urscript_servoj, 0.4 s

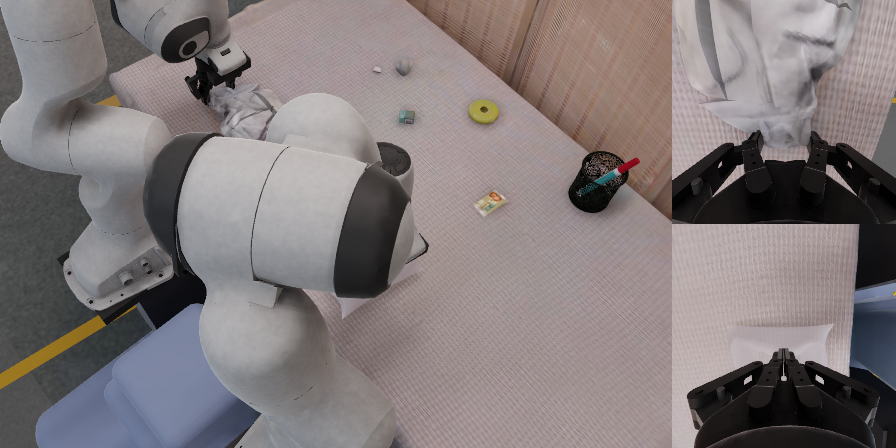R joints 10 -9 21 -170 11 163 74, 284 -100 79, 0 1 -100, -99 17 0, 1. L joints 39 14 -3 -154 30 170 54, 344 472 27, 0 9 -100, -100 4 1, 53. Camera -123 -450 1106, 35 38 -86, 75 -67 0
servoj([0.1771, -0.1491, 0.3596, -2.9742, 0.2000, 2.8392, 1.2982]) # right
rq_move(251) # right
servoj([0.6806, 0.2424, -0.0554, -2.6847, 0.5217, 2.9589, 0.9471]) # left
rq_move(96) # left

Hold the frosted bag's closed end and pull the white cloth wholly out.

servoj([0.1471, -0.1162, 0.3634, -2.9595, 0.1511, 2.8509, 1.3097]) # right
rq_move(255) # right
servoj([0.7418, 0.2828, -0.0851, -2.6326, 0.4766, 2.9480, 1.0371]) # left
rq_move(125) # left
